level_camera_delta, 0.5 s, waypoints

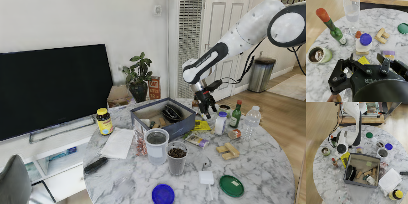R 327 473 738, 41 84 -35, -65 0 -76, 89. Camera 577, -2 45 89, 100 5 0

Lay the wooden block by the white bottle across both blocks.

R494526503501501500499
